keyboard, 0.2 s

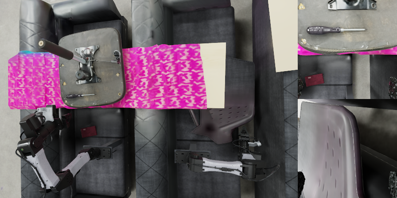R 321 1539 -215, 13 54 83, 23 80 -56, 94. L -698 925 -75, 2 89 46, 100 -2 0, 94. Camera 1607, -24 97 1, 97 24 0

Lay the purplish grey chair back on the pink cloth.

R> d2 f17 w2 i3 q1
